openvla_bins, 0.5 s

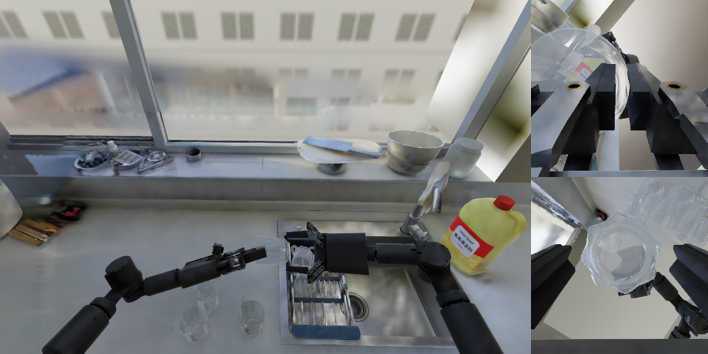R 59 200 680, -93 8 36, -4 94 -33, 74. L -14 195 654, 96 -29 0, -1 -4 -100, 8. Base. Camera 805, 0 -78 -63

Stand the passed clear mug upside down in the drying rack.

121 128 128 128 128 128 254 128 128 128 128 128 128 0 128 128 128
